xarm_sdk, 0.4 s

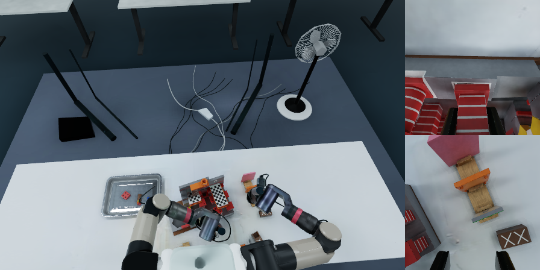R 342 -317 167, 34 0 -94, -23 -97 -8, 46. L 299 -41 69, 44 5 -90, -25 96 -7, 26. Camera -96 -14 1426, 57 -3 -82, -8 -100 -2
right.set_servo_cartesian([342.0, -317.1, 167.1, -175.0, -19.2, -15.3])
right.set_gripper_position(811)
left.set_servo_cartesian([298.7, -41.3, 69.1, -175.7, 26.1, -163.3])
left.set_gripper_position(458)

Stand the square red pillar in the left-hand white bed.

right.set_servo_cartesian([341.9, -317.1, 167.0, -175.1, -19.2, -15.3])
right.set_gripper_position(817)
left.set_servo_cartesian([299.3, -42.1, 65.3, -179.1, 23.0, -164.4])
left.set_gripper_position(0)
